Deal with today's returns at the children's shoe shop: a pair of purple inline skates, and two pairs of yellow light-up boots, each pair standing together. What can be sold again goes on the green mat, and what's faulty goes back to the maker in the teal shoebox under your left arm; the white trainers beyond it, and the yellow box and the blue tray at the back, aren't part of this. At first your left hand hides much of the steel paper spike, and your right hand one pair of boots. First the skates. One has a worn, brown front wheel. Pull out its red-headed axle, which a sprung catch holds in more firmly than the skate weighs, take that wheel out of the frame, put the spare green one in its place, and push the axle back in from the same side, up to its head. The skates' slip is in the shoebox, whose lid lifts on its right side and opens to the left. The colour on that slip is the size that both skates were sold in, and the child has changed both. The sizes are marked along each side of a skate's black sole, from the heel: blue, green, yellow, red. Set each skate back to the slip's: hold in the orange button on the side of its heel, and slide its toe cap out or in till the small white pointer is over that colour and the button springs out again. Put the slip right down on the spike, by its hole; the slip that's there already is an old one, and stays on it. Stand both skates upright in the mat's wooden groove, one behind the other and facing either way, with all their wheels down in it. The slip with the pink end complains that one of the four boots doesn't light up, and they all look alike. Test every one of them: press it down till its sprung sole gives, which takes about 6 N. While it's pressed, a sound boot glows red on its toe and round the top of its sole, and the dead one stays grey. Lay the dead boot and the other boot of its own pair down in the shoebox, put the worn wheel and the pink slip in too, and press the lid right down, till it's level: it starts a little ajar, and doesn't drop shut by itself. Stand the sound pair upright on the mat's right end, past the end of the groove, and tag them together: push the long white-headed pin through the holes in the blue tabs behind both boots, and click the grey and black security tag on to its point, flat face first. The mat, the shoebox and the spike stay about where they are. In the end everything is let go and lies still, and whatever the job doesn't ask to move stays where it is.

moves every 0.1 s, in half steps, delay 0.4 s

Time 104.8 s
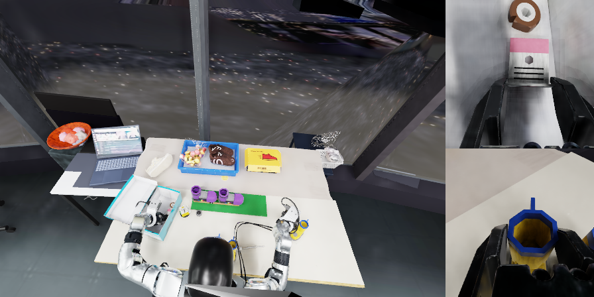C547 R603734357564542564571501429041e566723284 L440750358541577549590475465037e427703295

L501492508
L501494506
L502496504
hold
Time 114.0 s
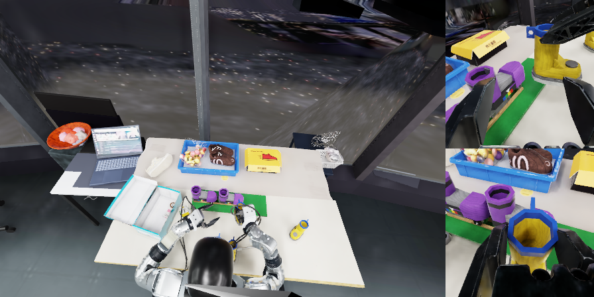C547 R529714356469532590595500532041e564721289 L505714349586507551549518415059e438721291

R495472507509500505490
R495472507509500505490
R494472505509498507490
R496478504507498505490
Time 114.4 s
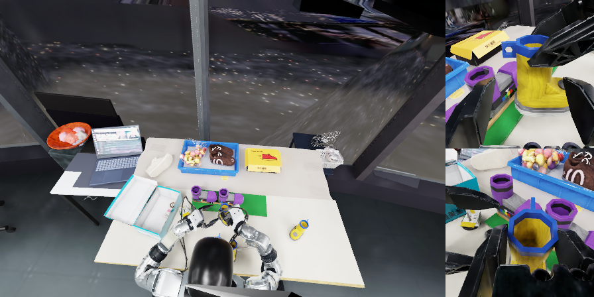C547 R513712353448530580583499555041e563720293 L505714349586507550549517414059e438721290

R498484504504500504490
R502492504
R502498502
hold
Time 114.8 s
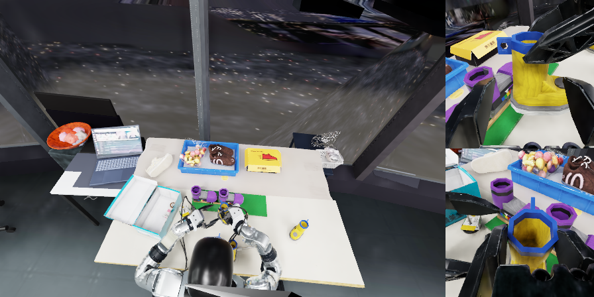C547 R512710353447527580583499556041e562719294 L506714348586507550549517414059e438721290

hold
hold
L528502517502498500500
L554504534
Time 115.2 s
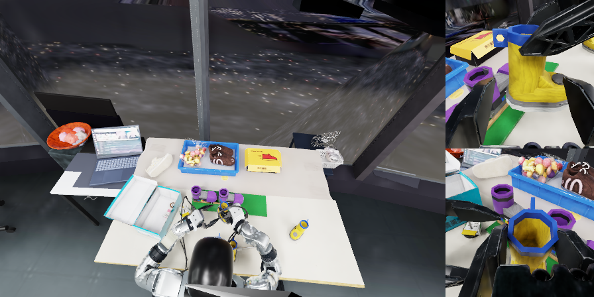C547 R512709354447525581583499555041e562719294 L506714348586507550549517414059e438722291

L557510538
L542518530
L520516518
L509508509
L502504504500500500460
L502498504500500500460
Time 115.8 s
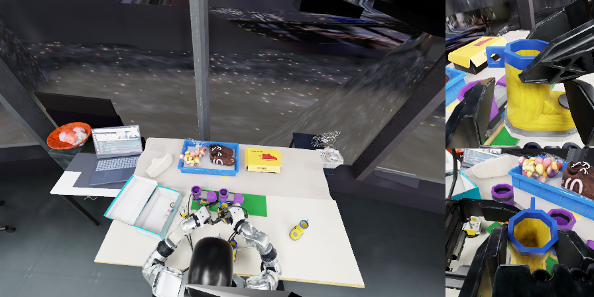C547 R512709354447525581583499555041e562719294 L513713353586505550549518415059e443723296

L502498504500500500460
L502498502500500500461
L502498502500500500461
L500498502500500500461
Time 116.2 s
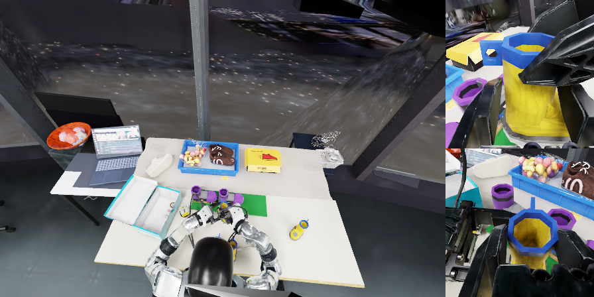C547 R512709354447525581583499555041e562719294 L515715354586507551549518415043e445723298

hold
hold
hold
hold
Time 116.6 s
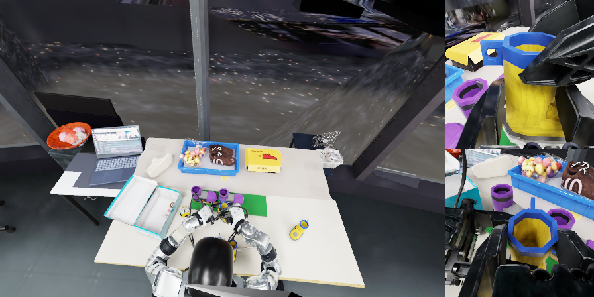C547 R512709354447525581583499555041e562719294 L515715354586507551549518415040e445723298

R500500500500500500522
R500500500500500500522
R500500500500500500519
L500494498
L500496498
L502496498
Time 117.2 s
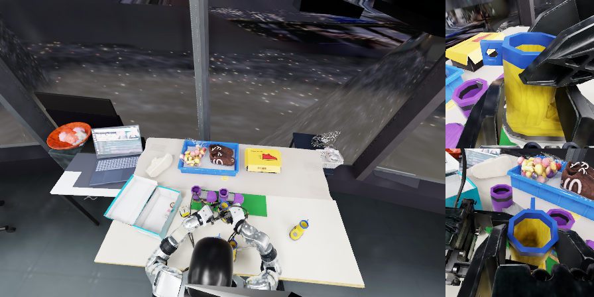C547 R512709354447525581584499555050e562719294 L515715354586507551549518415040e445723298

L502496498
hold
hold
R510492483
R522484467
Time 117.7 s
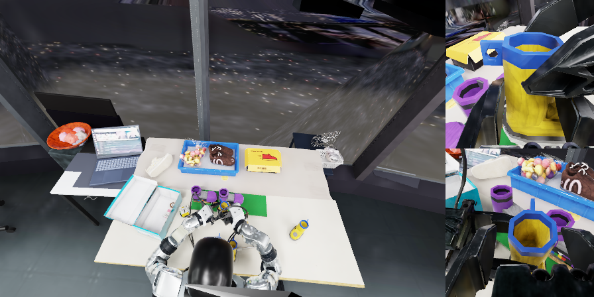C547 R512708354447525581584499555061e562719294 L515715354586507551549518415040e445723298

R535482452
R542486447500502500500
R569496452498516500493 L451498514497504510490
R590502462498530500493e550492422 L402494525493506523490
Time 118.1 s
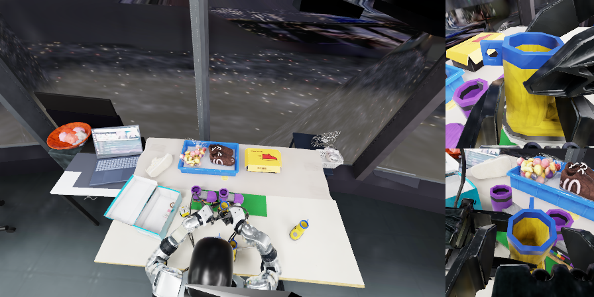C547 R513708353447525581584499555061e563719294 L515715354586507551549518415040e445723298

R620510478496548502495e546494410 L364490539489506529490
R634508491496556504500 L360486540487506530490
R643508500498558504500 L358482540487508528490
R649512503498556500500 L354478541489508527490
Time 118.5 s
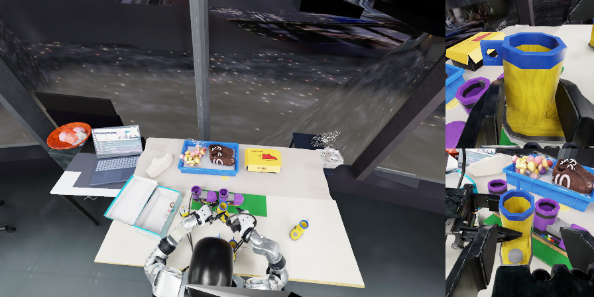C547 R523707345452526584587499550057e568719286 L511715355586511549547520414040e443721298

R654520511498548498500 L354480543487500526490
R657526515498540498500 L354486545485492528490
R657532519498534496500 L360494544473468525490
R657534519497530494500 L368502543462448524490
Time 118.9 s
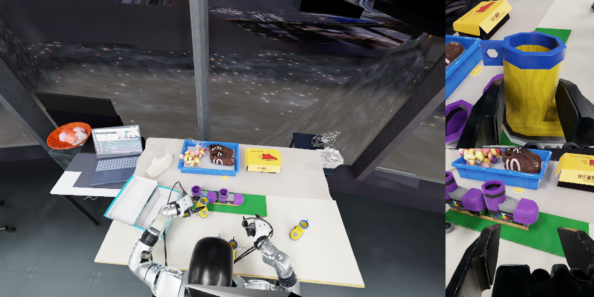C547 R545710342480529593598502521054e573719272 L488713361585531542537522410040e433709299

R654534513495540494500 L374506540454428519490
R650534505494548497500 L378506542452418518490
R638536493488566501500 L375512538450412518490
R633536483486582504500 L375516534450410518490
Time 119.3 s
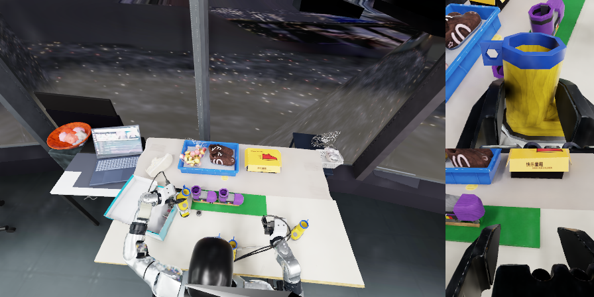C547 R569715345500531595600503499054e573719265 L465710368576548544540519410040e430698303

R628538474483592506500 L389536514457422515490
R629538467481596506500 L409556494465436510490
R587528472484564502500 L435570473478454504490
R544520479490530499500 L462570464490468497490
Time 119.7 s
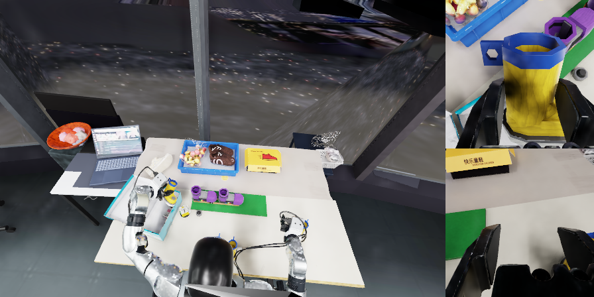C547 R593721346529535589595503468054e573719266 L448708376548567557573506431040e432689307

R517506486494508497500 L480564462497478494490
R508500495 L489546471503482494490
R506498495 L493540489498484498490
R504496498 L498546500488488501490
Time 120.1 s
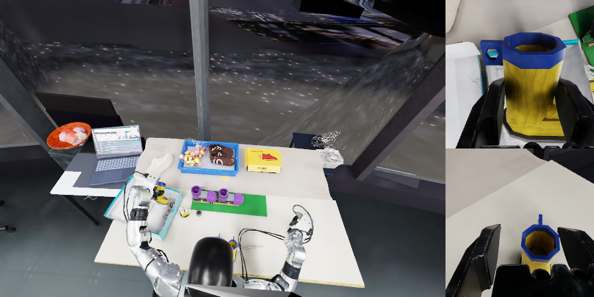C547 R610726344562543565571503430054e570722277 L434719375523580555591502459040e434688310

R504494498 L497550510478492504490
R502496498 L487562512469492512490
L485556510469494514490
L480552502469494514490
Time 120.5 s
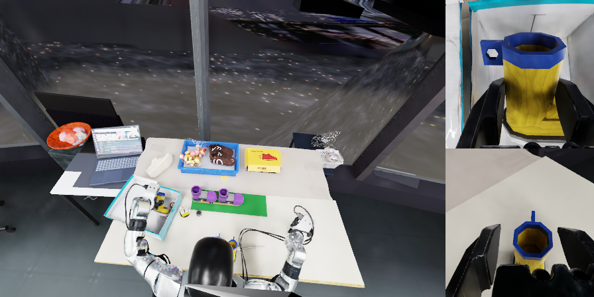C547 R611727343564544563570502429054e570722277 L434731370521581554594498466040e432696306

L473534495479494510490
L475518491487494508490
L475506489495494507517
L485500494496496504517
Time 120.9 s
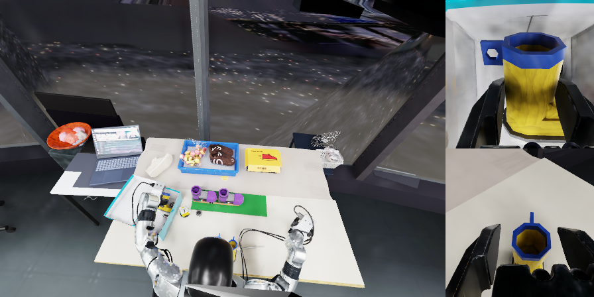C547 R612726342564544563570501428054e570722277 L437739374518588543594497467040e439696314

L487498495498496504515
L485500494496494502500
L491498495
L492500497
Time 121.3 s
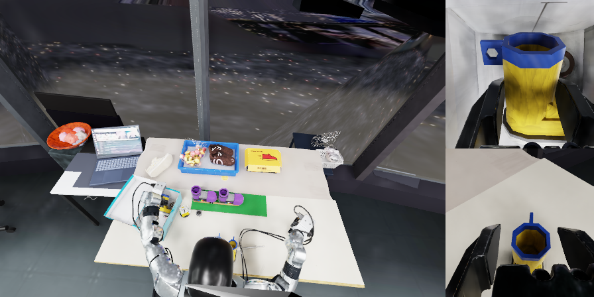C547 R612726342564544563570501428054e570722277 L435742374515591538595498468047e443694317

hold
hold
hold
hold
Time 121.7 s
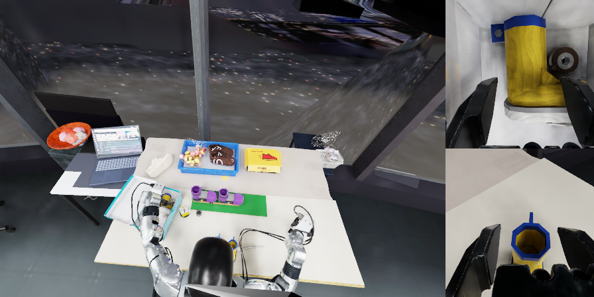C547 R612726342564544563570501428054e570722277 L434742374513592537595498470055e443694317

hold
hold
hold
R502524502 L499470492512500497500
R506548501 L496438486521500494500
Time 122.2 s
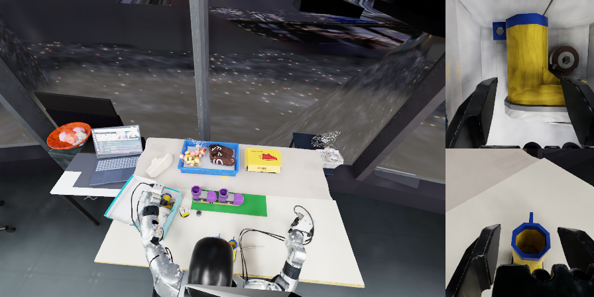C547 R612726342564544563570501428054e570722276 L434742373514592537595498470055e443694317

R507552505 L502400478539502486500
R505540508502502500500 L510374481550504480500
R503520506 L513402488540504483500
R502510502 L519432506527504489500
R500506500500500502460 L513468509511502493500
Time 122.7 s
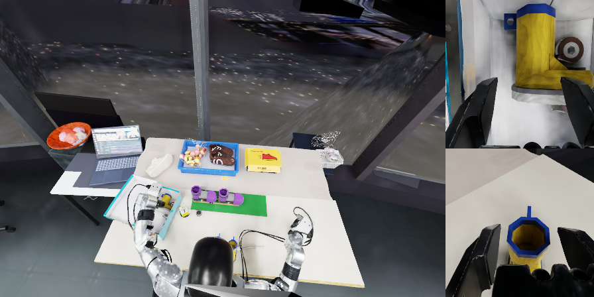C547 R612731342565544562570499428054e569722275 L430738370512590542596500472055e437695312

R498506500500500502460 L502484502
R500504500500500502460 L502488502
R500504500500500502460 L498490500
R500504500500500502460 L498492500
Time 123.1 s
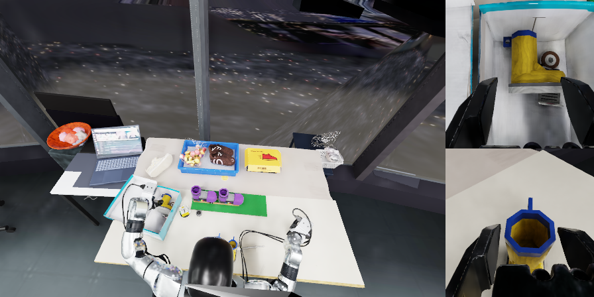C547 R613734343566543562569500428048e568723274 L432726368519580557595499470055e430695303

R500504500 L500496500
R500504500
R498504500
hold
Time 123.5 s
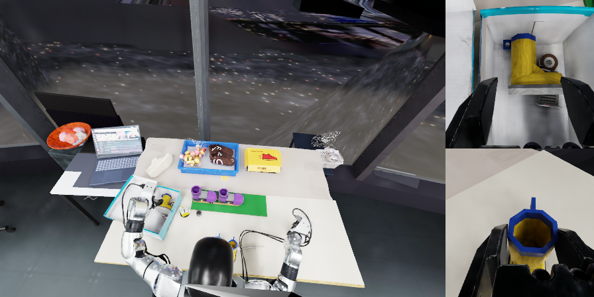C547 R613734343565542563569500428041e568723274 L432724369519579558595499470055e430695303

hold
R490484503500496500490 L549492486513516492500
R483466506500492498490 L598482473526534481500
R444456518502478496490 L637466466539546473500
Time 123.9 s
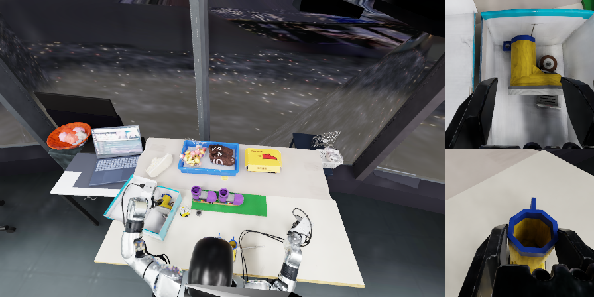C547 R613734343565542563569500428041e568723274 L432724369520579558595498470055e429696303

R413444534509464491490 L646450470547548471500
R380440540513452490490 L643452468547546473500
R361450538511446493490 L641456466549544474500
R351450533512444497490 L643462464550542478500
R351450531510444497490 L643468462552540480500
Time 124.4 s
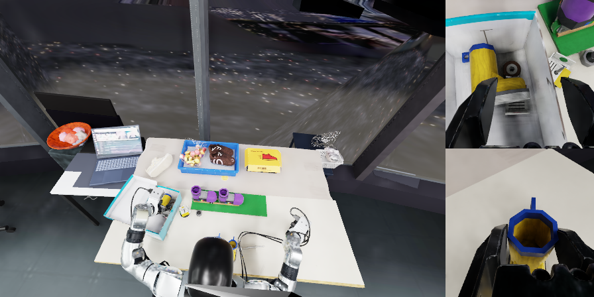C547 R608731344561544566574498433041e568723274 L448724363539568561588492452055e429704297

R348450527510442499490 L642470460552538480500
R348448525510442499490 L644476460552538480500
R345456519510442499490 L644476458552538480500e544542481
R345460513510440499490 L648478455552538482500e547536489
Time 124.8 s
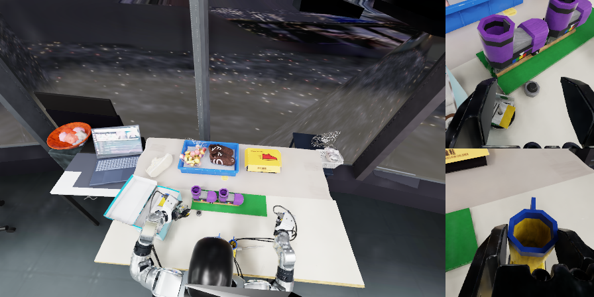C547 R586724350540538583590499457041e568724274 L472719357565543563571495430055e434717293

R344470506510438499490 L601486467535526488500
R343472502510436499490 L554496480515514494500
R341474498510434499490e502482534 L517498490504506498500
R341472496510436501490e499478542 L511498493
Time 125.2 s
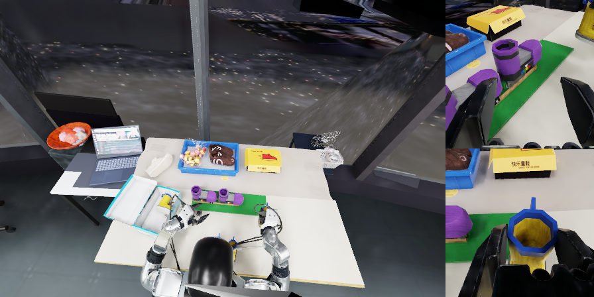C547 R561716354511533594599499489041e567723280 L496715352581516556555511417055e442726289

R340474494508436501490 L509498495
R342476494508436503490 L509498495
R399486497504458502490 L508500495
R458492501504484502490 L506500497
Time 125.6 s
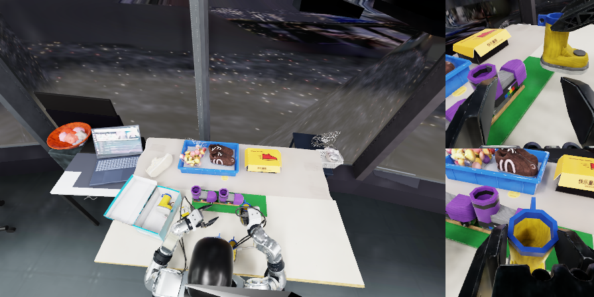C547 R535712355476529593597497525041e565722286 L504714349585508551550518415055e445728288

R492494503 L504500498
R496488504
R498488502
R498488502
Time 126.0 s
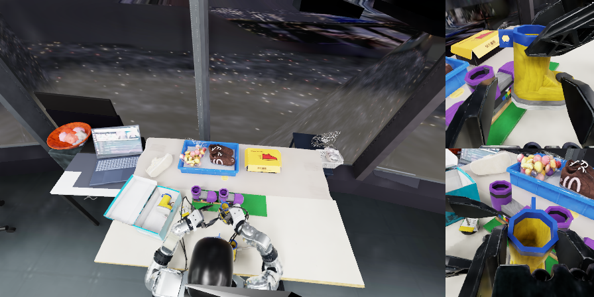C547 R513710353447527581583497556041e563719294 L505714349586507550549517414055e445728288

R498490502
R498492502
R498494502
R500496500
